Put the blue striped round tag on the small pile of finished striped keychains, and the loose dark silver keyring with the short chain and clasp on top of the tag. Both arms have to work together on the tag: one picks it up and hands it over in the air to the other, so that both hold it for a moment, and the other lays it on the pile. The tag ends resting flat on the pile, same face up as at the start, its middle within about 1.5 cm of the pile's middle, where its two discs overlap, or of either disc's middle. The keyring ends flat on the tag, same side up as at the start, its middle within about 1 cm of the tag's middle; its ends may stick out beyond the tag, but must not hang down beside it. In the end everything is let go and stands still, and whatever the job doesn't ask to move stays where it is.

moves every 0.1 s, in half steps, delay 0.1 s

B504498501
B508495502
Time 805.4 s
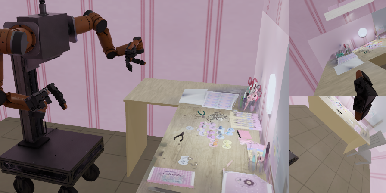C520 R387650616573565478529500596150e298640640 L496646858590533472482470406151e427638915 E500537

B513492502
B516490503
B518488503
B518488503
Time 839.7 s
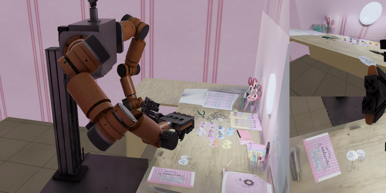C520 R537684605486598517405492471051e479610497 L528704691584553488535430438036e468643784 E500537

L505510493484504474500
L507500493485502480500e580530434
R502504500 L509510494486500488500
L502516500487502484500
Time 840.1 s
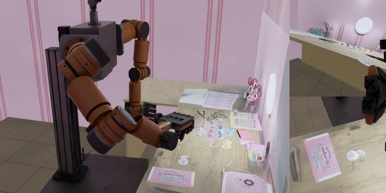C520 R537684605486598517405492471051e479612495 L528705690591537481521420444035e487647770 E500537

R500494500 L502516502489502484500
R500488500 L507516503490500488500
R498486500 L504514501492502489500
R498484500 L502512500492502489500e516542497
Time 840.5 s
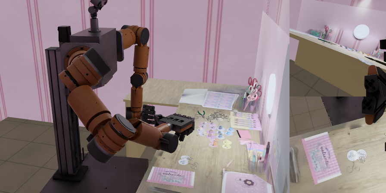C520 R537686605486597517404492472051e478619493 L529707690594526477511414450035e490657769 E500537

R498482500 L500510500492502489500e518538497
R498482500 L502510498494502491500
R496482501 L502508500494500491500
R498482500 L502508500494500491500
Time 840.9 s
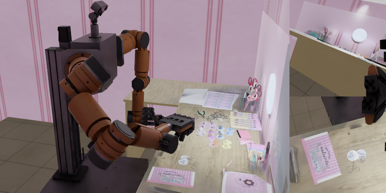C520 R537686605486597517404492472051e478623490 L529708690595517475504411455035e492664769 E500537

R498486500 L500508500497502494500
R498486500 L500506500497502494500
R498484500 L502504500494500491500
R498490500 L502508500494500491500e517528495
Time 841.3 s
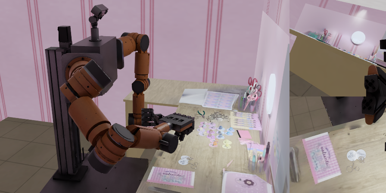C520 R537685605486597517405492471051e477626489 L529709690596511474499409458035e493669769 E500537

R498492500 L500510500495502493500e520526497
R500490500 L502508498495502493500
R500490500 L502508500494502491500
R498490500 L502506500494502491500
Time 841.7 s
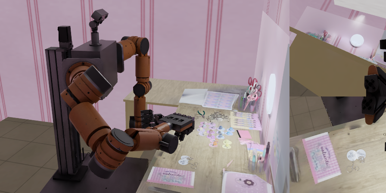C520 R537685605486598517405492471051e477630487 L529710690596504472493408462035e495674768 E500537

R498490500 L500506500497500494500
R498490500
R498488500 Le510500498
R500490500 Le510498498
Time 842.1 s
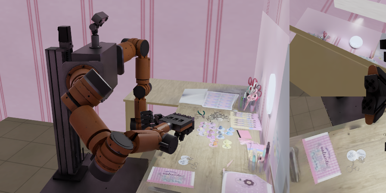C520 R537685605486598517405492471051e476632487 L529711690596500472490408463035e495677768 E500537

R500492500
hold
hold
hold
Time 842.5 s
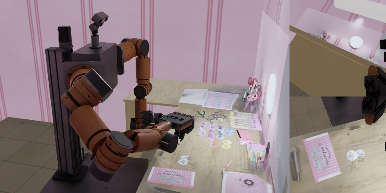C520 R537683605486598517405492471051e476632486 L529711690596500472490408463035e496677768 E500537

hold
hold
L508500497
L512500496
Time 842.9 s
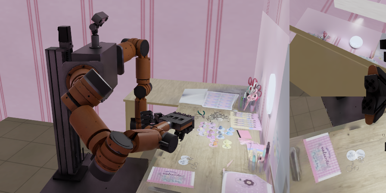C520 R537683605486598517405492471051e476632486 L529711690596500472490408463035e496677768 E500537

L513500496
L512502496
L510502498
L510500498
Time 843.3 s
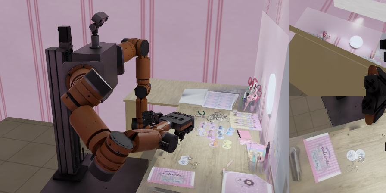C520 R537683605486598517405492471051e476632486 L532710689596500472490408463035e497677767 E500537

L510500496
L508500497e520500499
L508502499e520500501
L508502499
